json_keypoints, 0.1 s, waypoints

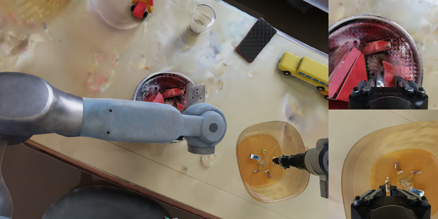R 404 -452 20, 0 0 -100, -27 96 0, 9. L 473 -93 31, 24 -2 -97, 19 -98 6, 37. Camera 293 79 862, 21 -14 -97, 22 -96 19
{"right": {"points": [403.9, -451.6, 140.1, 408.3, -465.9, 20.1, 400.3, -438.2, 20.0]}, "left": {"points": [443.8, -91.2, 147.1, 478.1, -121.1, 32.5, 467.2, -65.4, 28.8]}}

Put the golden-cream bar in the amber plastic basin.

{"right": {"points": [403.7, -451.9, 142.0, 410.9, -473.7, 22.1, 398.5, -430.1, 22.0]}, "left": {"points": [443.5, -90.9, 149.0, 479.1, -128.4, 35.0, 465.5, -58.1, 30.2]}}
